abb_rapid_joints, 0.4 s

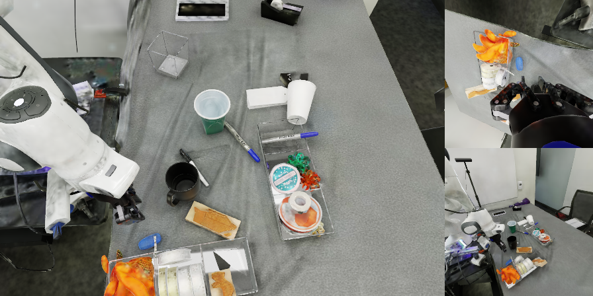R joints -48 8 -7 -163 -37 188 -36, 291 -294 110, 20 -18 -96, -26 94 -23, 40. Camera 464 -479 752, 4 45 -89, 100 -8 1
MoveAbsJ [-47.6,7.8,-7.5,-162.9,-36.7,188.3,-35.8], vmax, fine, tool0;
g_MoveTo 39.7;

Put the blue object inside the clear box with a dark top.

MoveAbsJ [-56.9,15.6,-4.0,-157.9,-41.9,192.7,-39.7], vmax, fine, tool0;
g_MoveTo 40.2;
